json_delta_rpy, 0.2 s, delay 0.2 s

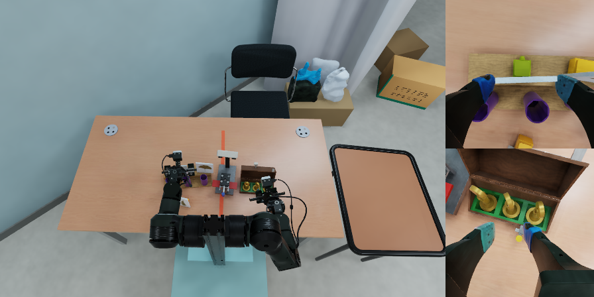R 275 -210 114, 66 16 -74, 21 -98 -2, 33. L 391 199 112, 57 6 -82, 10 -99 -1, 74. Camera -179 -37 1311, 50 2 -87, 1 -100 -1

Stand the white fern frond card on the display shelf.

{"right": {"position": {"x": 10.1, "y": -6.8, "z": -9.8}, "rotation": {"roll": -0.6, "pitch": 1.3, "yaw": 1.1}, "grip": 0.34}, "left": {"position": {"x": -3.4, "y": 0.6, "z": 6.0}, "grip": 0.82}}
